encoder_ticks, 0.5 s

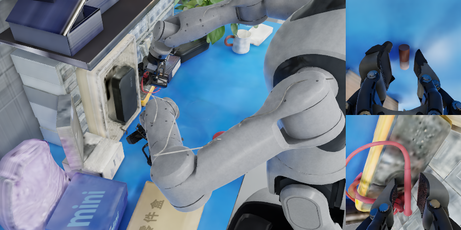R joints -5 -71 -13 -47 -100 -43 -8, 626 -132 66, 38 23 -90, 69 57 44, 27. L joints 27 -49 -6 -94 15 35 -68, 370 185 12, 1 0 -100, -30 -95 0, 27. Camera 13 801 955, 32 -64 -70, -89 -45 0
1996,1242,1903,1517,907,1564,1960,27,2351,1491,1983,984,2216,2441,1274,27

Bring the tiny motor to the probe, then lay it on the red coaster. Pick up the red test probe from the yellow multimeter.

1996,1242,1901,1517,908,1565,1960,0,2350,1490,1985,985,2215,2441,1273,0
